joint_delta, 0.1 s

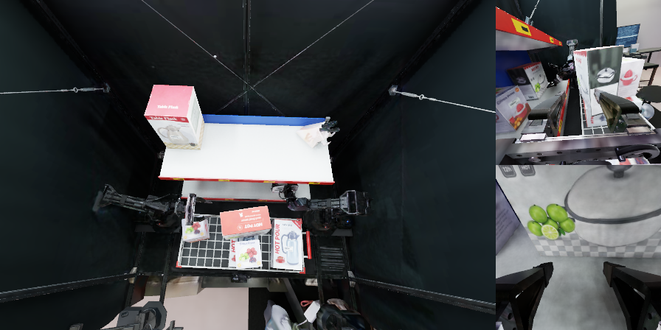R joints -7 -12 53 98 -61 -43, 221 -205 169, 90 19 -40, 14 -98 -15, 55. L joints -8 -52 68 -18 -23 25, -14 171 314, -1 -100 8, -100 0 -10, 55. Camera -216 -6 1286, 41 -1 -91, 2 -100 2

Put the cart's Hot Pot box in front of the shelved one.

R525413545495593492500 L454527498431452598500
